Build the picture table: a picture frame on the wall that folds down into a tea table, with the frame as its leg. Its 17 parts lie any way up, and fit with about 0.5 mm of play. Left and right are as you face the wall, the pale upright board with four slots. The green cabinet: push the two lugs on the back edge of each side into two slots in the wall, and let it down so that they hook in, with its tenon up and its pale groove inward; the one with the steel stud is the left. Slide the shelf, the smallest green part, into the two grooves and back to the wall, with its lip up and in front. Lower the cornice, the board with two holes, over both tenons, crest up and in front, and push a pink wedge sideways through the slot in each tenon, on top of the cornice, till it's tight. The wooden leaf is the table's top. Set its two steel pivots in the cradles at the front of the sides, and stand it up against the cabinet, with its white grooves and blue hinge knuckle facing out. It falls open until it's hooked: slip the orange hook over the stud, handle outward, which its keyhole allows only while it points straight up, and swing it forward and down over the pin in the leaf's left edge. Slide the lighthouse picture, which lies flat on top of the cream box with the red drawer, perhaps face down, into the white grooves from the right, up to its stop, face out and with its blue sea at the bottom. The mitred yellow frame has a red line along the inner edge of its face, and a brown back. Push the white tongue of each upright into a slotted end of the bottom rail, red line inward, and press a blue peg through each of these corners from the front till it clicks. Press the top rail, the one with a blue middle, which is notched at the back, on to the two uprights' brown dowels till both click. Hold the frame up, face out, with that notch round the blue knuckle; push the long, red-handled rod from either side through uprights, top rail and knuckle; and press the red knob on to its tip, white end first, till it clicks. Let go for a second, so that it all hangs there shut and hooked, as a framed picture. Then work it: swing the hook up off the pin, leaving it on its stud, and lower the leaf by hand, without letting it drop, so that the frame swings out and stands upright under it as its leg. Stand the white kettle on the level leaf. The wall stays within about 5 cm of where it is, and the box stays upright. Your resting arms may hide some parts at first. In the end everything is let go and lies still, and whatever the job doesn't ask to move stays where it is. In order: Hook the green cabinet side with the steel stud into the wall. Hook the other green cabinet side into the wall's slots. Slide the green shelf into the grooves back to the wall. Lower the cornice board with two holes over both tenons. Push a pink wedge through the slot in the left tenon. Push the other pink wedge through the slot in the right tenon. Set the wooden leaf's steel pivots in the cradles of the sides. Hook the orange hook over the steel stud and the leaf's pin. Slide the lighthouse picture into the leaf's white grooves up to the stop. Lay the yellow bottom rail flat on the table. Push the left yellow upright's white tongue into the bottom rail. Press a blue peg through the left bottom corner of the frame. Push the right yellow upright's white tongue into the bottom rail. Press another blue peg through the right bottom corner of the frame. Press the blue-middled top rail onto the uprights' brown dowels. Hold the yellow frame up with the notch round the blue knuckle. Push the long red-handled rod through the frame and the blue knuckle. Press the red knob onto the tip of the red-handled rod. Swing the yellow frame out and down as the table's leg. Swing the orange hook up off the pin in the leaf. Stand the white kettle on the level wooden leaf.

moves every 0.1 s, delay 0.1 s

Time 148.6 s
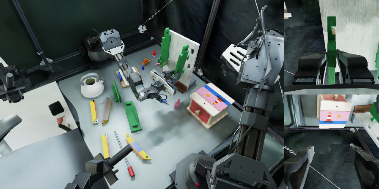C549 R573607360517587547430478568061 L542650419572501569569508428012

R505509507496501501500 L507499506494496495490
R505509506496501501500 L506499505494497495490
R505509506496501501500 L505498503495498496490
R505510507496501501500 L504497501496499497490
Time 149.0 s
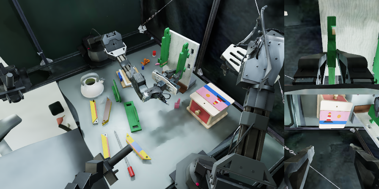C549 R573607360517587547430478567061 L543651421570502572572503430012

R505510507496501501500 L502497500497500497490
R505509506496501501500 L501497499498500498490
R505510506496501502500 L501497500
R505510506495501502500 L501497500
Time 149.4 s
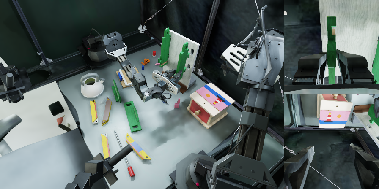C549 R573607360517587547430477567061 L544651421569502572572502431012

R505510507495501502500 L501497499
R506510506496501501500 L502498499
R506509506496501501500 L502497499
R506510507496501501500 L502497499
R506510507496501501500 L501497500
R506509506496501501500 L502496500498500498490
R505509506496501501500 L502497499
R506509506496501501500 L502496499
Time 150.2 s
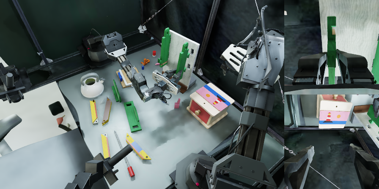C549 R573607360517587547430477567061 L544651421569502572572502431012

R506509506496501501500 L501497500
R506510506495501501500 L501497500
R505510506495501501500 L501497500
R506510506495501501500 L503499502
R506510507496501501500 L505498504
R506510507496501501500 L507498506
R506510507496501501500 L507498506499501499490
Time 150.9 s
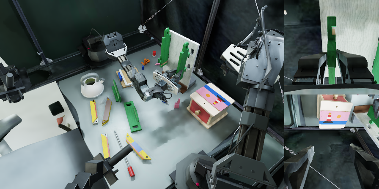C549 R573607360517587547430477567061 L545651422569502572572502431012

R505510507496501501500 L507496506
R505509507496501501500 L505495505
R505510506496501501500 L503492504
R505509507496501501500 L502489502497501498490
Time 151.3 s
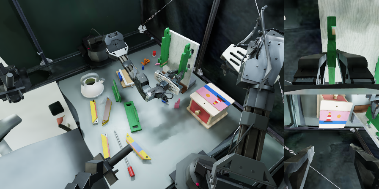C549 R573607360517587547430477567061 L546654423569502572572504431012

R505510506496501502500 L501488501497501498490
R505510506496501502500 L500487500497501498490
R505510506496501501500 L500488500497501498490
R506510506495501501500 L500489500497500498490
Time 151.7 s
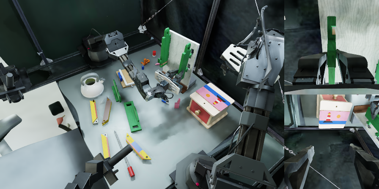C549 R573607360517587547430477567061 L547653423570502571571504430012

R505510506495501501500 L500488501497500498490
R505510506495501501500 L500489501497500498490
R505509507496501501500 L501489500497500498490
R505509507496501501500 L500489501497500498490
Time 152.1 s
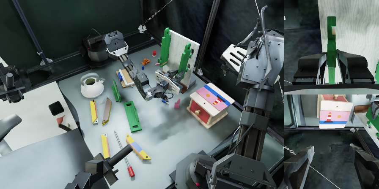C549 R574607359517587547430478568061 L547653423570502572571504430012

R505510507496501501500 L500489501497500498490
R504509507496500501500 L500489500497500498490
R505509507496501501500 L500489501497500498490
R505510507496501502500 L500489501497500498490
R504509507496500502500 L500489501497500498490
R505510507496501501500 L501488500497500498490
R506509507496501501500 L500488501497500498490
R506509507496501501500 L501489501497500498490
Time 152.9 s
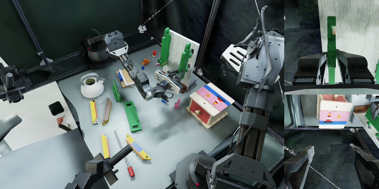C549 R573607360517587547430477567061 L547653424570502572571503430012

R506510507495501501500 L500490500497500498490
R506510507495501501500 L501492500
R505509507496501501500 L501492500
R505509507496501501500 L500492500
R505509507496501501500 L501492501
R505509507496501501500 L500492500
R505510507496501502500 L500492500
R505510507496501502500 L500492500
R505509507496501501500 L501492501
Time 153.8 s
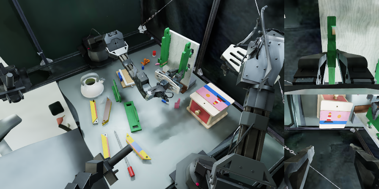C549 R573607360517587547430477567061 L547652424570503572572502430012

R505509507496501501500 L501494501
R505509507496501501500 L500495500
R506510507495501501500 L500497500
R506509507496501501500 L500497499
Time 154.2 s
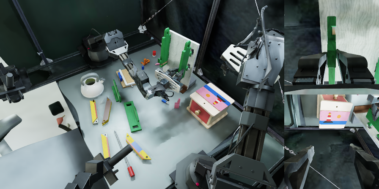C549 R574607359517587547430478568061 L547651424570503572572501430012

R505509507496501501500 L500497499
R505509507496501501500 L500498499
R505509507496501501500
R505509507496501501500
R505509507496501502500
R504509507496501502500
R505509507496501501500
R505509507496501501500
R505509507496501501500
R505510507496501501500 L502500502
R505509507496501501500 L504498503
R505510507496501501500 L504499504
R505510507496501502500 L505500506501501500490
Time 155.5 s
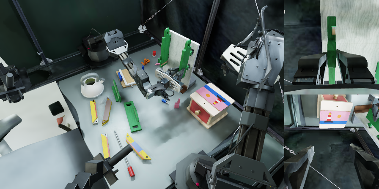C549 R574607360517587547430478568061 L548650424570503571571500430012

R505510507496501502500 L505500506
R505510507496501501500 L503501505
R505510507495501501500 L502503504
R505509506496501501500 L501503503
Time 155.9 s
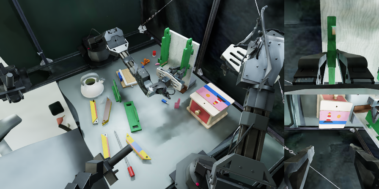C549 R574607360517587547430478567061 L549649425571503571571500429012

R505510507496501502500 L501503503
R505510507496501501500 L500503503
R505509506496501501500 L500503503
R505509507496501501500 L501502502
R505510506496501502500 L501502502
